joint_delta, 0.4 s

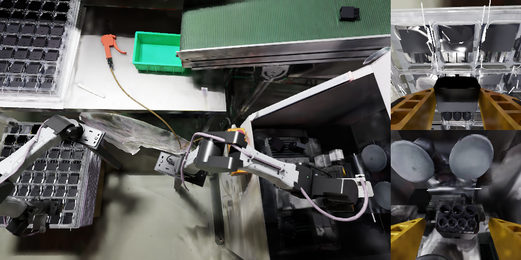R joints -87 100 80 -8 -16 -8, 76 -748 242, 33 -83 -44, -93 -37 -1, 80. L joints 168 162 76 -5 0 -29, -335 298 -284, 2 0 -100, -30 96 -1, 50. Camera -161 -247 956, 34 2 -94, 32 -94 10

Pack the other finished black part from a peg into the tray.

R501501500503505503438 L500512506505501500459
